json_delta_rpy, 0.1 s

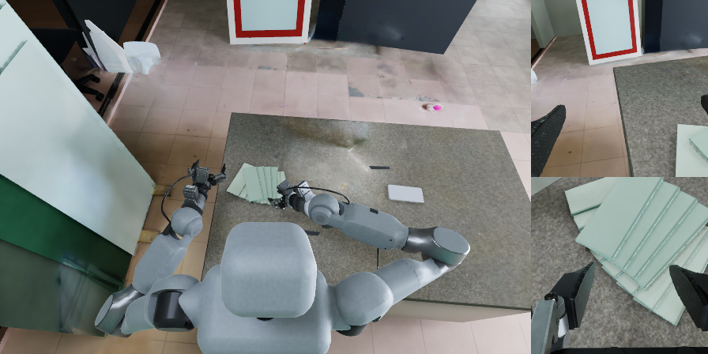R 445 -38 110, 52 45 -72, 67 -74 2, 64. L 545 214 187, 96 -14 -25, -14 -99 -1, 100. Camera -100 9 1149, 52 -1 -86, 2 -100 2

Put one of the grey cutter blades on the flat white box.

{"right": {"position": {"x": -14.8, "y": -16.1, "z": -1.5}, "rotation": {"roll": 0.0, "pitch": 0.6, "yaw": 5.2}, "grip": 0.50}}
